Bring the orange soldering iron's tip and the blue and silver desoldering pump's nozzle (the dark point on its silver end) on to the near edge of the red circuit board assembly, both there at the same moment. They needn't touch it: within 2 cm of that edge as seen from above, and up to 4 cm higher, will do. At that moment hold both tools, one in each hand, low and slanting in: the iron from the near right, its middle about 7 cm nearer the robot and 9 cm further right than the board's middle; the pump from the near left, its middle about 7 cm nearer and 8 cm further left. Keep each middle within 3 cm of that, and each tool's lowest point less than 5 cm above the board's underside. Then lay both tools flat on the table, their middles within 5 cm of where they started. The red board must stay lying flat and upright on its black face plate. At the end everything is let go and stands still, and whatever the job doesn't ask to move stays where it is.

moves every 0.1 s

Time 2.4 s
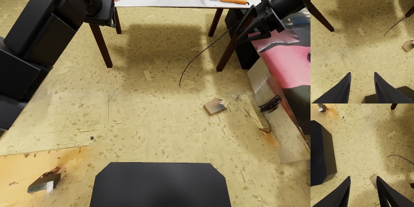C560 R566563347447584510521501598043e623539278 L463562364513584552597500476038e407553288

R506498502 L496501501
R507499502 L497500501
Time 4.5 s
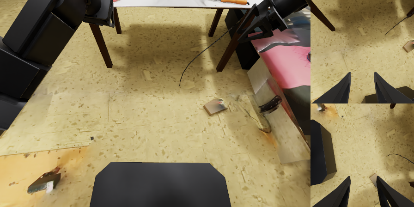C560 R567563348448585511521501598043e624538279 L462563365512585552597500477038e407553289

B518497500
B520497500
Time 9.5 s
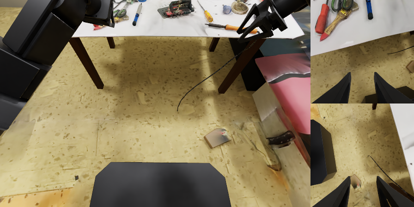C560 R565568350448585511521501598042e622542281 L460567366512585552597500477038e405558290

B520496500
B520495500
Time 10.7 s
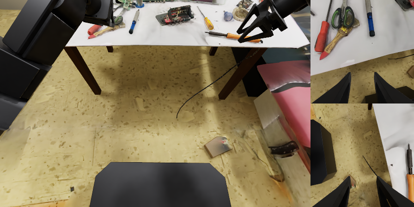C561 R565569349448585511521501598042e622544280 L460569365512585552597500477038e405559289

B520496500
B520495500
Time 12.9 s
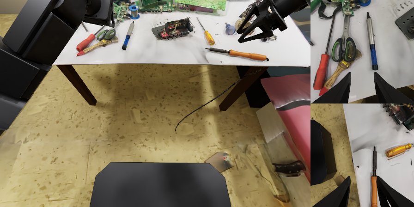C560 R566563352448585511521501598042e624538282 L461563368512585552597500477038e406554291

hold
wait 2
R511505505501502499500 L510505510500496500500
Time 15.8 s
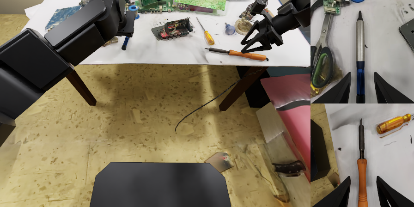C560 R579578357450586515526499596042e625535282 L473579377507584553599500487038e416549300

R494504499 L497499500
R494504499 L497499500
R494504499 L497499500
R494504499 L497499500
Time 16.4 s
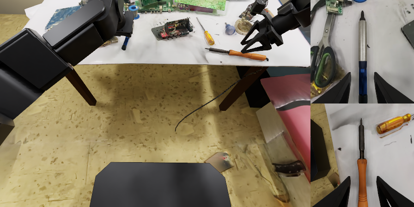C560 R579578357450586515526499596042e625535282 L472579378506584553599501488038e415549300

R494504499
R494504499
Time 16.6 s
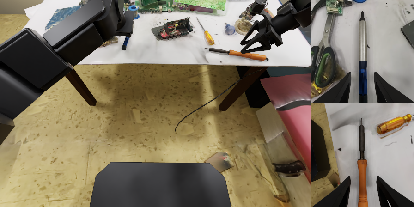C560 R578578357450586515526499596042e625535282 L472579378506584553599501488038e415549300

R495504499
R497502500
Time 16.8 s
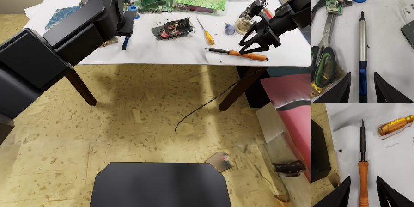C560 R577579357450585514526499597042e624536282 L472579378506584553599501488038e415549300

hold
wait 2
R499506500 L500507500
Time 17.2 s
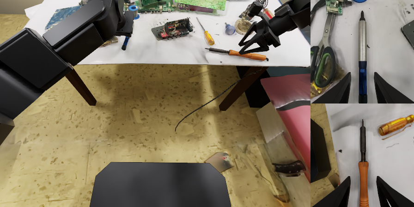C560 R577579357450585514526499597042e624536282 L472579378506584554599501488038e415549300

R499511501 L500514501
R498515500 L501520499
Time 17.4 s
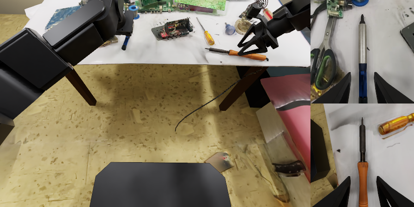C560 R577581357450585514526499597042e624538282 L472579379506583555599501488038e415549300

R499514500 L500523497
R499509500 L500523495
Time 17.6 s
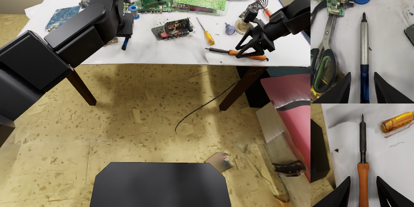C560 R577584357450585514525499597042e623539283 L471581379506583555599501488038e415550299

R500506500 L501519495
R500504500 L501514497
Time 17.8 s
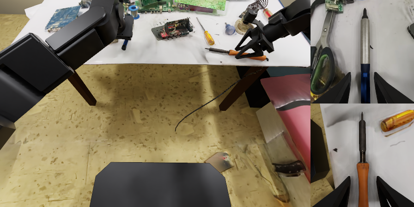C560 R577585357450585514526499597042e623540282 L471583379506583555599501488038e415551299

R500504499 L501513497
R500503499500501500460 L501512496498500499462e499501499
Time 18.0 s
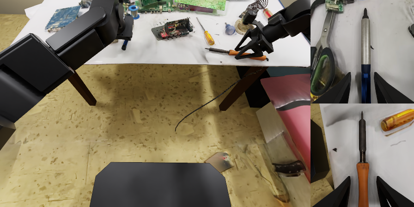C560 R577585357450585514526499597035e623540282 L471583379506583555599500488030e415551299

R500502499500501500460 L502511496498501499462e499500499
R500501499500499500474 L501507497499501501477
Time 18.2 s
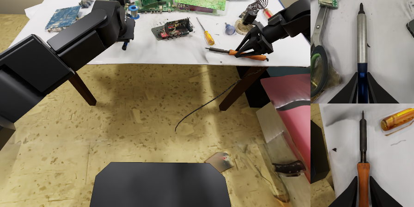C560 R577585357449585514526499596020e623540282 L472585378508584554599499487015e415551299

R500501498500499500482 L499506498499500501486
R500501499500500500482 L499507497499500501486
R500501499500500500482 L499507497499500501486
R500498499 L499501498
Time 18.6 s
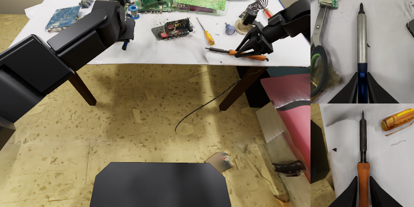C560 R577585357449585514526499597020e623540282 L472585378508584554599499487015e415551299

R500496499500500502490 L500495498
R500494499501500504490 L499490498
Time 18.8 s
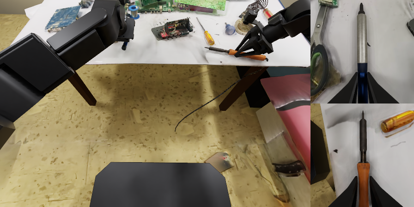C560 R576585357448584514526500597020e623540282 L472584378507584553599500487015e415550299

R501494500501500503490 L499487499
R503494500501500502490e505492498 L500485501
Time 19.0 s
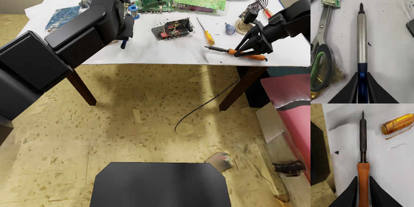C560 R575584357445582515526500597020e623540282 L472582378507585552599500488015e415549300

R504494500e505491499 L501488501
R509495499501501499490 L502491500
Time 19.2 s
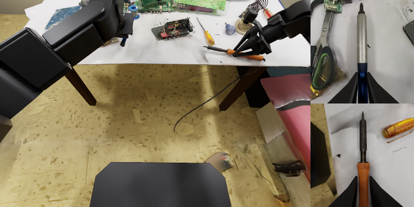C560 R574584357444581514525501597020e623540282 L472580378507585553599500488015e415548300

R509493500501501500490 L501492499
R508492500 L501490500e497488504
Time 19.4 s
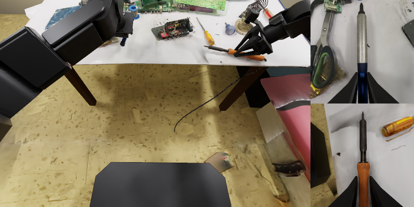C560 R575584357443581514526501597020e623540282 L472580377507585552599499488015e415547300

R506491501501501501490 L501488501e496485504
R507491501 L500488501
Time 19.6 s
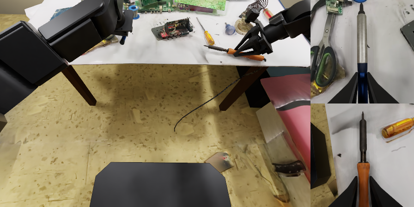C560 R575584357443581514526501597020e623540282 L472578378507585552599500488015e414544301

R507492501 L501493500
R508492501 L501499499
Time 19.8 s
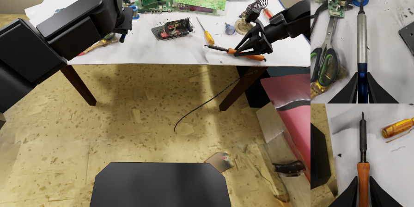C560 R575583357442580514526501597020e623540282 L472576378507584553599500488015e414543301

R507493501
R508493501
R508493501
R508493501
R507493502
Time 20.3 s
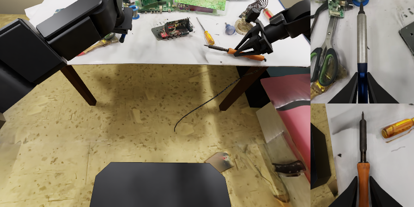C560 R575583357442580514526501597020e623540282 L472576378507584553599500488015e414543301

R507493501
R505493502
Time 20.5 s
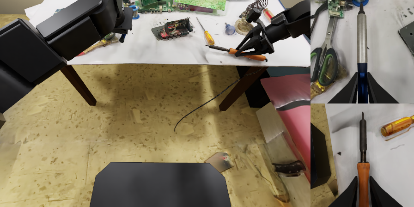C560 R576583357443581515526501596020e624540281 L472576378507584553599500487015e414543301

R504493502
R504493502
R503493502
R503493502
R503493502
R504493502
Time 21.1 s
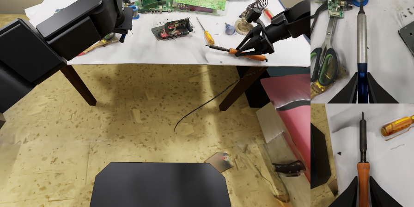C560 R576583357443581515526501597020e624539281 L472576378507584553599500487015e414543301

R504493502
R503494502
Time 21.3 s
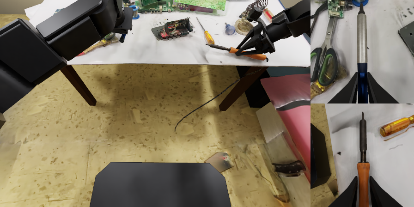C560 R576583357443581515526501596020e624539281 L472576378507584553599500487015e414543301

R503496501
R503496501
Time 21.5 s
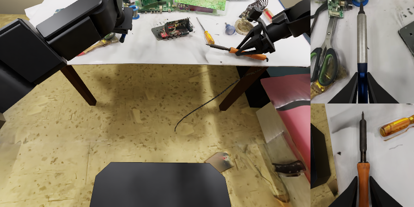C560 R576583357443581515526501596020e624539281 L472576378507584553599500487015e414543301

R502496501
R503496501
R502496501
R503496501
R503496501
R502496501
R502496501
R502496501
R499496501501500500490 L500492497
R496496501501501500490 L500485494
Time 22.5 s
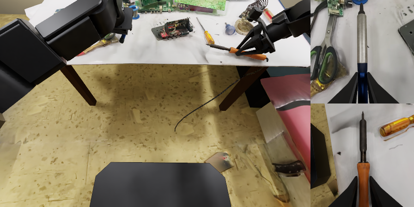C560 R576583357443581515526501596019e624539281 L472576377507585552599500487015e414543301

R489496501501503500490 L502478488501508500490
R483496499501503500490 L504471484502515500490
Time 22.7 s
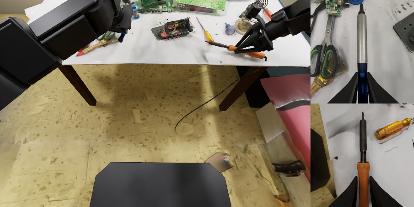C560 R574582359444581518531500595019e624539281 L472573373510585551598501480015e411542300

R481498497501501500490 L503476484502518500490e477480492
R479497497501500501490 L503482488502518499490e479481492
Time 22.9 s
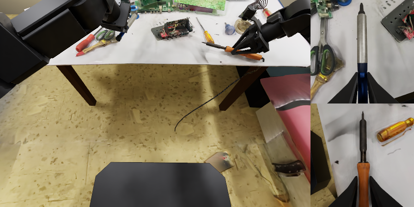C560 R572582358445581519534500594019e624540281 L473569370518585550594499467015e406539298

R478497499501501501490 L501486492502517501490
R476497499501501501490 L502493491501517501490
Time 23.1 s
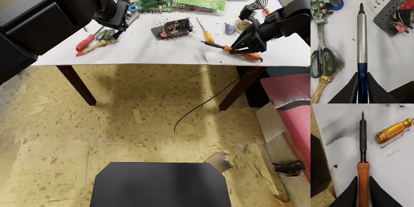C560 R571583359446581521536500593019e624541280 L473567369522585548591500458015e403536297

R473495500502501501490 L503496493500517500490
R471495501502500502490 L501494496501516500490
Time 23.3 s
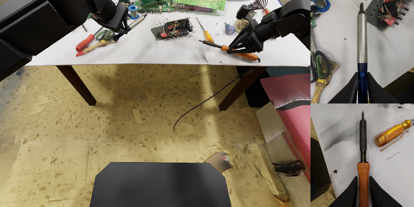C560 R568583359447582523540500592019e624542280 L475567365530585543582500442015e401535295

R469494501502499502490 L499494501501515500490
R471495502502501502490 L498496504500514500490
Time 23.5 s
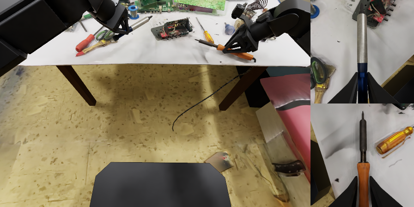C560 R565583360447581524542500591019e623543281 L477567364536585539573501432015e400534295

R472495503502501502490 L497498507500513500490
R472495503502500502490 L499499508500514500490
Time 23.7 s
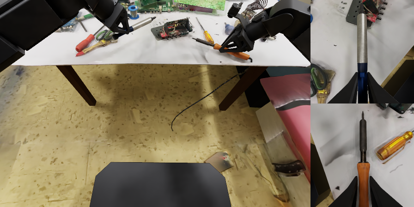C560 R562582361448581526545500589019e622544282 L477566364540585535565501424015e399533295

R473496504501501501490 L501501510500514500490
R473495504501501501490 L503503511499514501490
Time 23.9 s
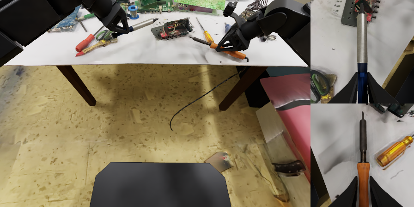C560 R560583362449581527547500588019e620545283 L477566364543584532558501418015e399532295

R474495505502501502490 L506505511498514501490
R473494506502501502490 L513504511499514501490
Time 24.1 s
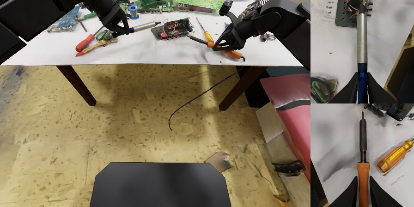C560 R556583364450582529550500587019e618546284 L478568365546585524545501411015e402530298

R475495506502501502490 L517507512499513502490
R476495506501500502490 L518509512498513503490
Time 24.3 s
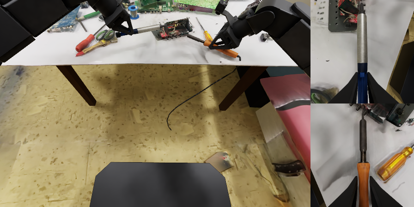C560 R554582365450581530551500586019e617546285 L480569366547586520537501407015e405529300

R480496505501500501490 L517510512498509503490
R485498504 L514508512498503503490
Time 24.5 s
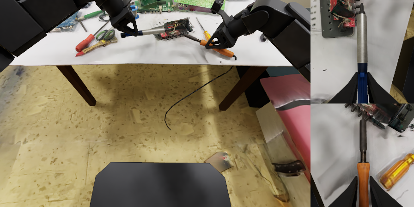C560 R550582366449581531552500585019e615547286 L485572368547587515529500404015e411529304

R490497504501501500490 L510507509499502503490
R492497503 L507504506
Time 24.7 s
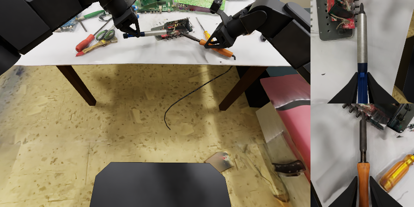C560 R550583367450581531553500585019e615548287 L486573369546588513528500404015e413529305

R491496502 L506503506500499502490
R490496502 L506502506
